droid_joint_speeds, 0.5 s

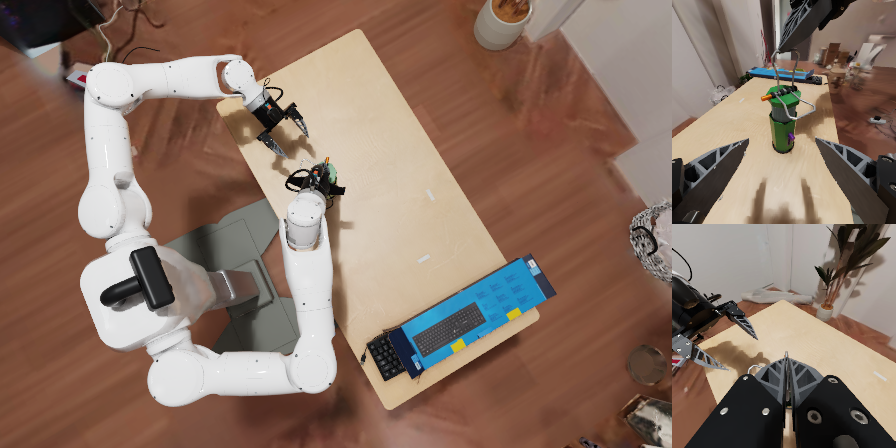R joints -2 -64 2 -98 105 38 -27, 492 136 280, 47 60 -64, 79 -62 0, 3. L joints -19 -19 47 -82 -74 -12 -55, 457 253 204, 30 -81 -51, -94 -34 0, 82. Camera 388 -162 1407, 6 12 -99, 90 -43 0

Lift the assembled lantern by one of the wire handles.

[0.05, 0.01, 0.04, -0.01, 0.06, 0.05, -0.02, 1.00, 0.00, 0.00, 0.00, 0.00, 0.00, 0.00, 0.00, 0.01]
